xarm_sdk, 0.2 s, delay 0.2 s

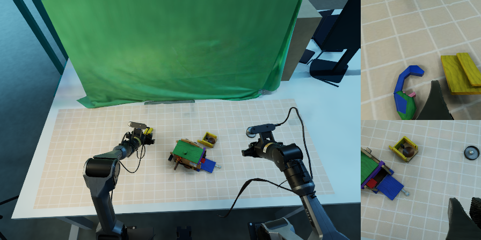R 270 -238 266, 55 11 -82, 20 -98 0, 16. L 475 220 33, 71 -22 -67, -28 -96 1, 53. Camera -112 33 1027, 56 0 -83, -2 -100 -2
right.set_servo_cartesian([270.1, -238.5, 266.0, 179.7, -34.4, 11.7])
right.set_gripper_position(139)
left.set_servo_cartesian([474.9, 219.7, 32.7, 178.8, -48.3, -15.5])
left.set_gripper_position(454)

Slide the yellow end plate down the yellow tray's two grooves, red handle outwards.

right.set_gripper_position(134)
left.set_servo_cartesian([485.6, 216.4, 23.6, 178.9, -48.5, -15.8])
left.set_gripper_position(459)
